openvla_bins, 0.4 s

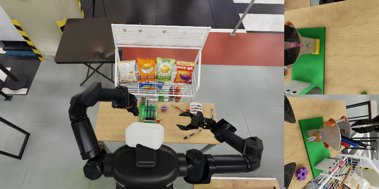R 262 192 1281, -83 -5 56, 36 -81 46, 80. L -34 148 1281, 26 50 83, 4 -86 50, 11. Camera 1347, 1 -50 -86

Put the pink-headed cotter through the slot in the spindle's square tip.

128 128 128 128 128 128 219 134 140 147 127 128 128 0
